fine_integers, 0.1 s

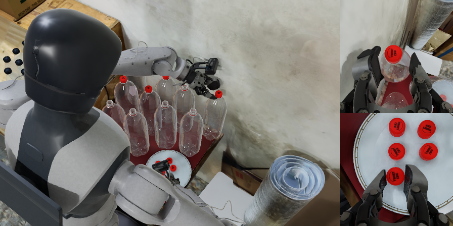R 242 -134 27, 40 60 -69, 83 -56 0, 29. L 565 -169 330, 26 -83 -50, -95 -30 0, 43. Camera -210 -459 1356, 47 31 -82, 55 -83 0
24196,-13449,2698,-22925,-12207,-9769,2886,56456,-16897,32998,18535,-13581,10721,4259

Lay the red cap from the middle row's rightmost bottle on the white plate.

24172,-13409,2655,-22930,-12207,-9777,4312,57161,-17950,32869,18193,-13987,10538,4386
